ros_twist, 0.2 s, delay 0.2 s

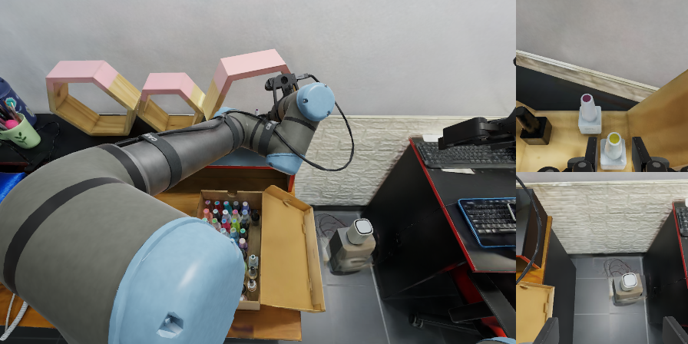R 379 -362 463, 49 1 -87, 0 -100 -1, 88. L 683 -26 258, 67 26 -70, 36 -93 0, 33. Camera 71 -2 791, 59 2 -80, 2 -100 -1

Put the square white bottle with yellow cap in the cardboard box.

right_twist: {linear: {x: 0.000, y: 0.000, z: 0.000}, angular: {x: 0.00, y: 0.00, z: 0.00}}
right_gripper: {position: 0.088}
left_twist: {linear: {x: 0.007, y: 0.002, z: -0.006}, angular: {x: -0.01, y: 0.00, z: -0.04}}
left_gripper: {position: 0.000}
